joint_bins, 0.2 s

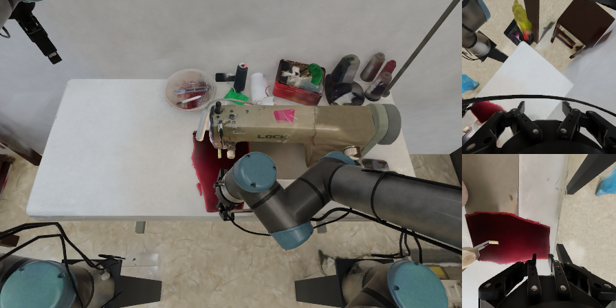R joints 129 -87 137 -154 -83 -55, 234 25 64, 11 24 -96, -99 -7 -12, 31. L joints 81 -88 88 -89 -90 42, 520 429 333, 0 0 -100, 77 64 0, 87. Camera 2 5 853, 43 -1 -90, 0 -100 1

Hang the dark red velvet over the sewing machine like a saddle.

128 128 128 127 128 128 89 128 128 128 128 128 128 255
